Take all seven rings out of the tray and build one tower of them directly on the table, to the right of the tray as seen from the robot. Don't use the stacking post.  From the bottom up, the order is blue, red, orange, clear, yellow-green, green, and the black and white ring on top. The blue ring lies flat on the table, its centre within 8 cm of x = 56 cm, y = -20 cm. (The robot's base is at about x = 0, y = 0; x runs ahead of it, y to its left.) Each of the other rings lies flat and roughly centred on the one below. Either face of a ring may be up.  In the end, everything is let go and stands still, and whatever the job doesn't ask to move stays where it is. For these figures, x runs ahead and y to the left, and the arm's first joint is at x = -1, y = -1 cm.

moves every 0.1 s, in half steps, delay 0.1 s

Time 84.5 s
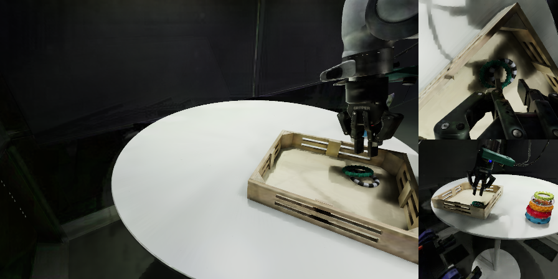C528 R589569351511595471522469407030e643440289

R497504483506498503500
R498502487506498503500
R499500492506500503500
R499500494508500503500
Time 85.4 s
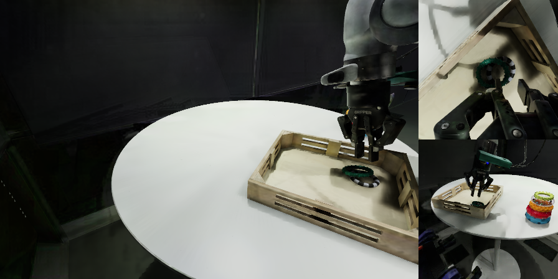C528 R588570349510596473523471407030e643440288

R502496500
hold
hold
R500504502
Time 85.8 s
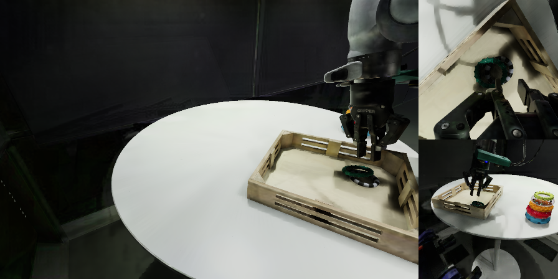C528 R589569348510596474524472407030e644439286

R500504502
R500504502
R499504504
R499504504
R499504504
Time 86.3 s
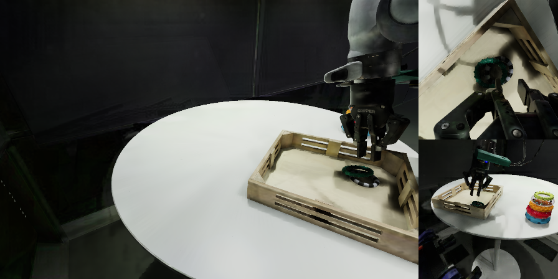C528 R589569348510596474523472407030e644439286

R499502504
R498502502
R498502502
hold
R497500504
R499500504
R499498504
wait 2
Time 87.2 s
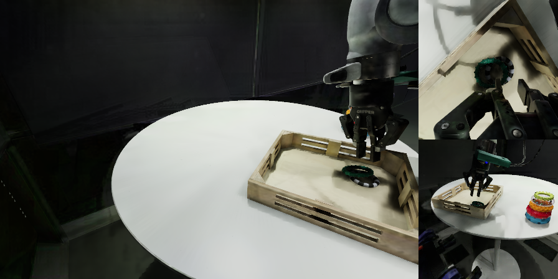C528 R589570348510596474523472407030e644439286

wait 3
R503514494498500498500
R504528489499498496500
R505538485
R505544485501498494500
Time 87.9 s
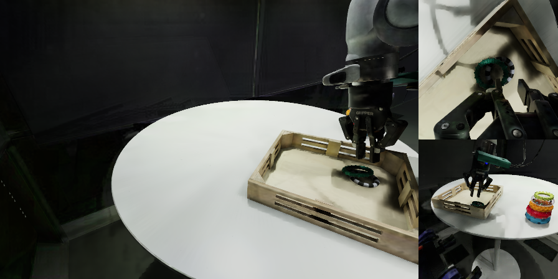C528 R589571348510596473523471407030e643440287

R506542487
R508538487
R508530489
R508524489
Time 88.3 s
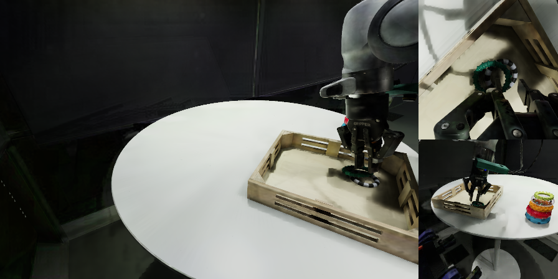C528 R589577346512595472523470407030e641441290

R508518491
R508514491
R505508493
R505506493
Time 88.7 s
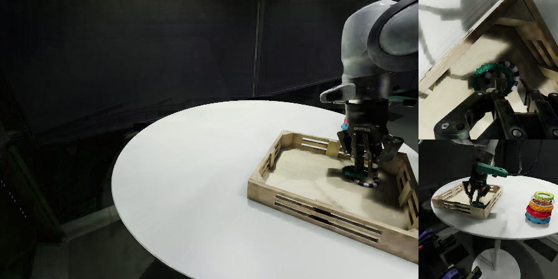C528 R589579346512595472522470407030e641441291

R505504495
R505504495
R505504495
R505502495
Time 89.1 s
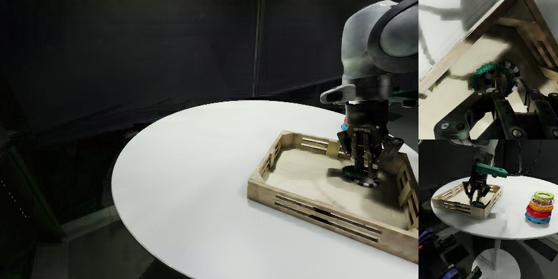C528 R589580346512595473523470407030e641441291

R503500494502500500471
R501496496502500500471
R502494498502500500474
R502494498502500500483
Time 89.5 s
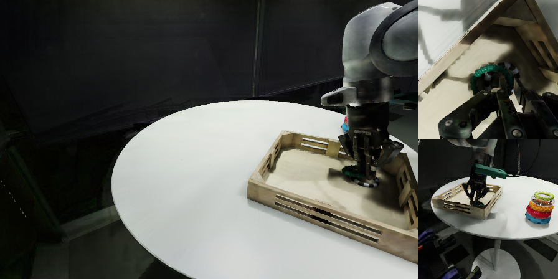C528 R590581345513596473523471407015e641441291

R504494501502500500488
R504494501500500500488
R504496501500500500488
hold
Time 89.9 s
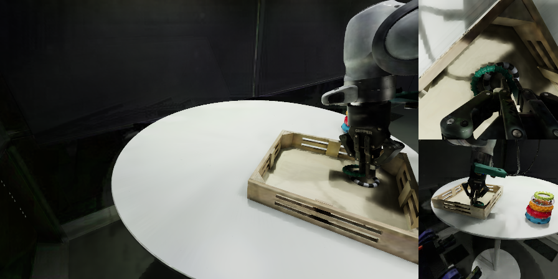C528 R590580345512596474523472407012e641441290

hold
hold
hold
R498480500
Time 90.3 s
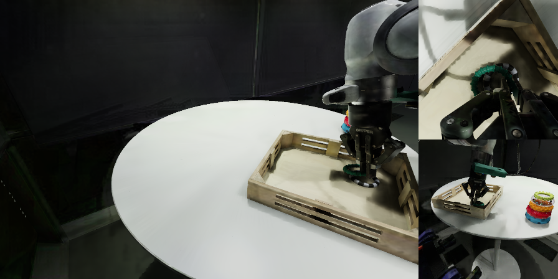C528 R590580345512596474523472407012e641441289

R498458500
R506428509502502500490
R513402521504506501490
R530392550508510503490
R548390575510512504490
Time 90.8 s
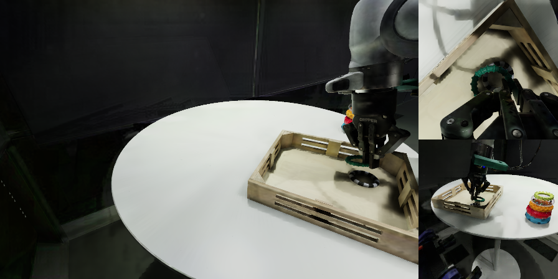C528 R591572347511596476522474406012e644439285

R556412585510512504490
R558434585508512501490
R554452583506508501490
R536472559
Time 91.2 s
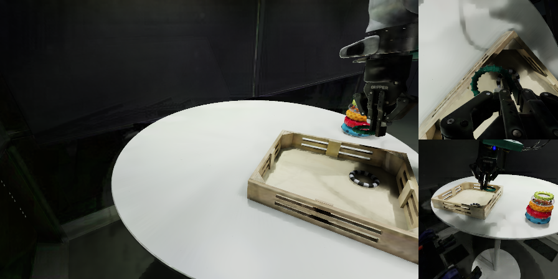C528 R598558359507598483515482403012e650437280

R534478561502504502490
R537478565504504503490
R545476579506506503490
R537482565504504501490
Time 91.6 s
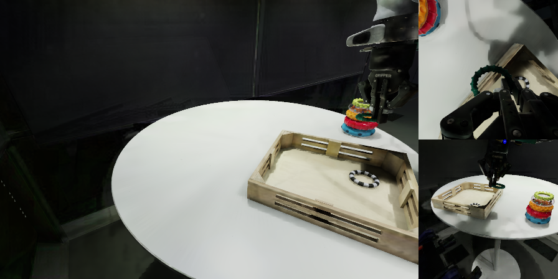C528 R604554367506599486511485402012e651437280

R538484572506504501490
R537488578506504503490
R541488589508506503490
R531494577506504503490
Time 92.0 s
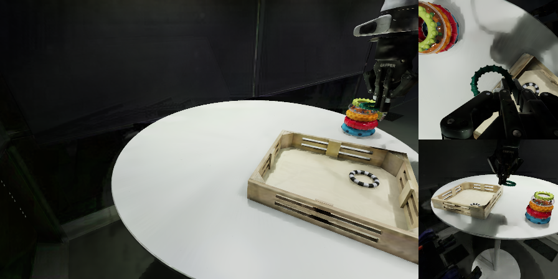C528 R610550376504599490507490401012e653437281

R534500581506504503490
R535502587506504501490
R542502597508506501490
R532504581506504501490
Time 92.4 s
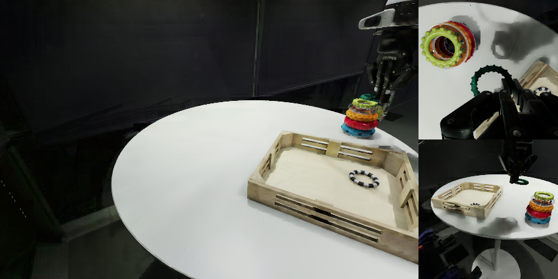C528 R616548385502600494503494400012e653437284

R534508583506502503490
R532510581504502503490
R530512581504502503490
R526514572
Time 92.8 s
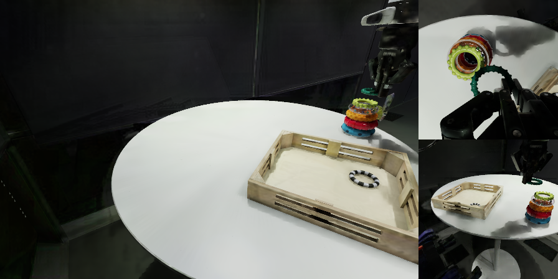C528 R621547393501600497500497400012e653438287

R516526560502500502490
R510534548502500502490
R503538539
R502536535501500504490
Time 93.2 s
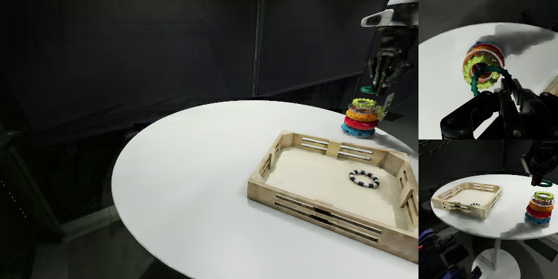C528 R625549400502600499498499400012e652440291

R502532533
R501530527
R500530522
R498532520
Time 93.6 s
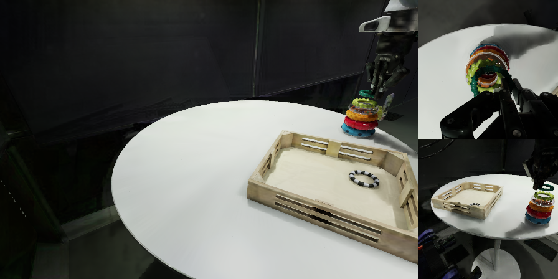C528 R626552402502600500498500400012e651441293

R497528518
R497524516
R497520516
R497516516
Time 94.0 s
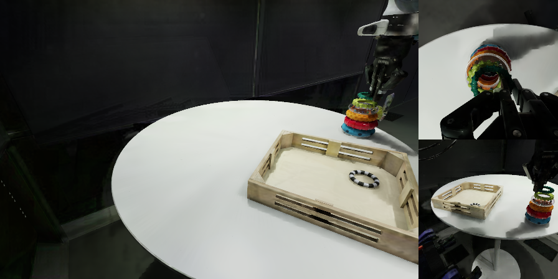C528 R626554402502600500498500400012e651441295

R498514514
R496508511
R492504509
R491500505
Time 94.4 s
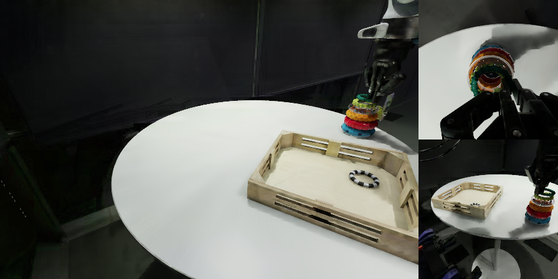C528 R627556404500600500498500400012e651442296

R494498501
R498496498
R501498496
R503498496
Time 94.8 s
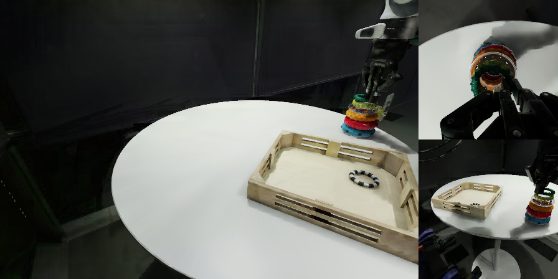C528 R626556405500600500499500400012e650442297

R503498496
R501498494
R501498494
R501498494
R501498494
R501498494
R501500494
R501504494496500497490
R501504494496500497516
R501502496496500497516
R500502500498500498516
R502502502498500498507
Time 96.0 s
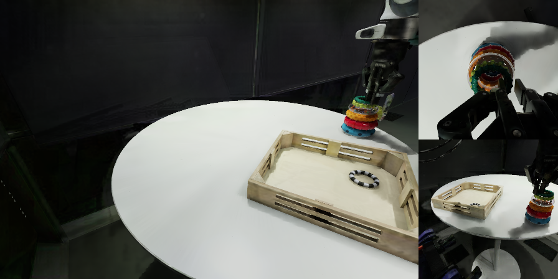C528 R626556404500600499499499400024e650442297

hold
R501500504
R501500504
R501502504
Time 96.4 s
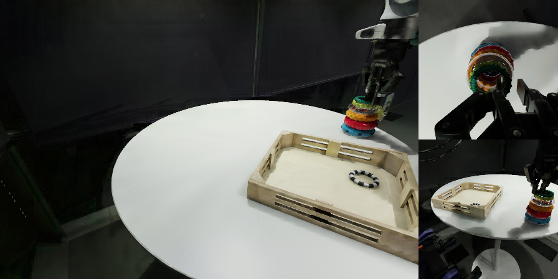C528 R626556404500600498499498400027e650442297

R501502504
R501504504
R502502502
R500480502
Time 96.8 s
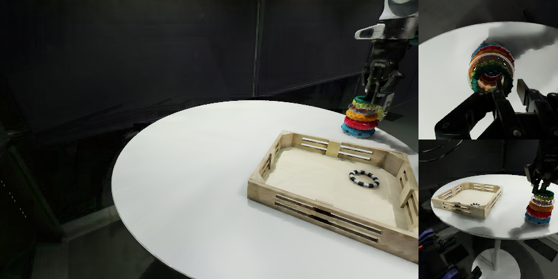C528 R626556404500600498499498400027e650443298

R500454500
R484448477502502500500
R471450448
R457472421502504500505
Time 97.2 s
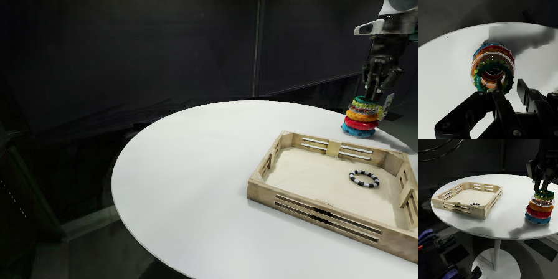C528 R625553405501600498498498400027e650442297

R452494402502504500505
R454512392
R469514411
R470518418506504503500
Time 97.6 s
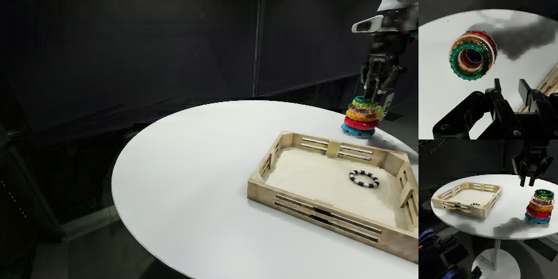C528 R618551395502600496496496400033e651440291

R470520418508506503500
R465522411508506503500
R471516424508504503500
R469516421508504503500
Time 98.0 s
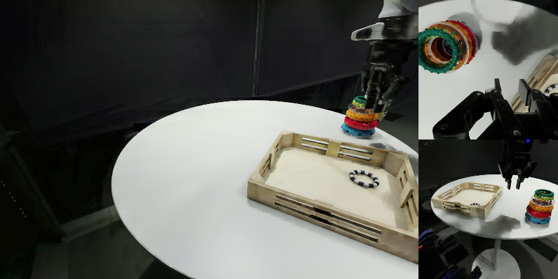C528 R612556384502600496494496400033e651438286

R468518419508504503500
R463522412508506503500
R470518426508504503500
R469518423508504503500
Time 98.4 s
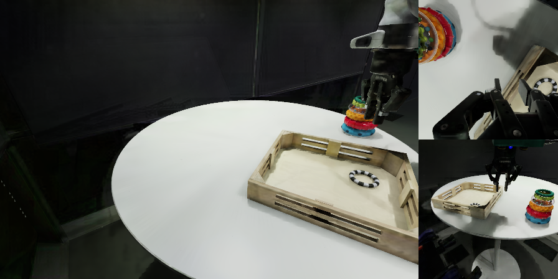C528 R606559373502600496492496400033e652437281

R469518421508504503500
R464522415508506503500
R472516428508504503500
R470518426507504505500
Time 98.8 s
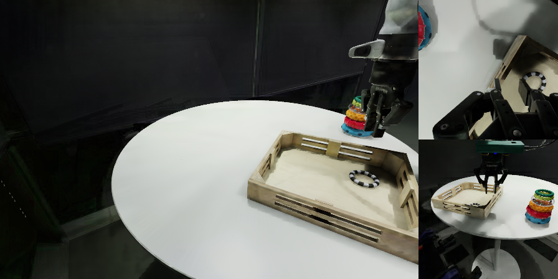C528 R600563363502600496490496401033e652436278

R471518424507504505500
R467522421507506505500
R473516432507504505500
R476514439507504505500
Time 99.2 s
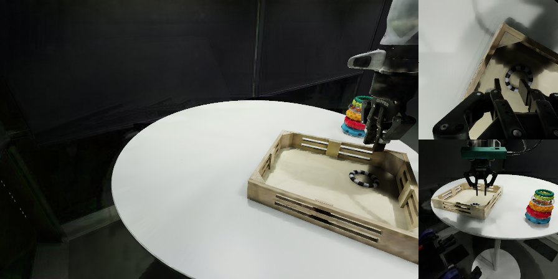C528 R595567354503600497488497401033e652436275

R483512448507504505500
R486510453505504505500
R487508457505504507500
R488506463505502507500
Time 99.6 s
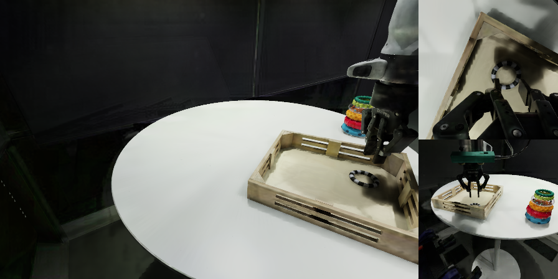C528 R591570348503600498487498401033e651436273

R493502472505502507500
R494502475505502507500
R496504477505502507500
R496506477505502507500
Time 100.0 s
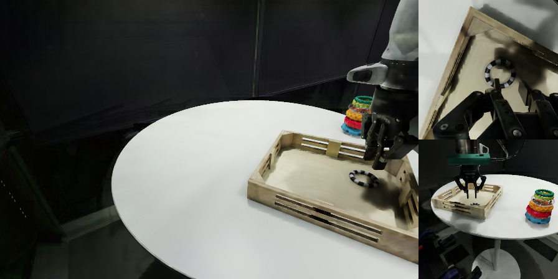C528 R590571344503600498487498401033e651436273

R494508475505502507500
R494508475503502507500
R496506479503502505500
R497502483503502505500
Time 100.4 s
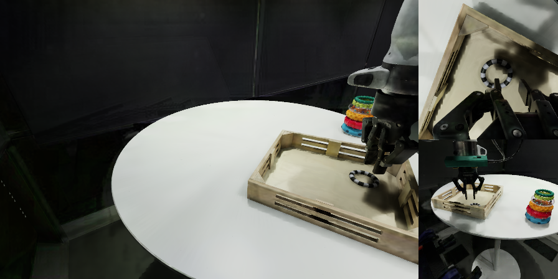C528 R589573343503600499487499401033e651436273

R498500487503502507500
R500500490503502507500
R499500492503502507500
R500500490503502507500
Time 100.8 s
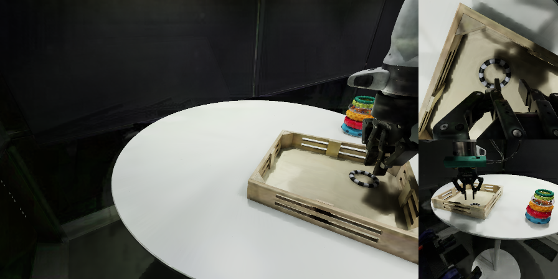C528 R589573342503600499487499401032e651436273

R500498490503502505500
R501496492
R501492494
R500492498
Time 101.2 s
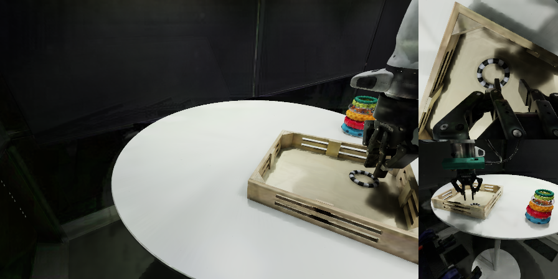C528 R589574341501600500486500401032e651435272

R500496500
hold
hold
hold
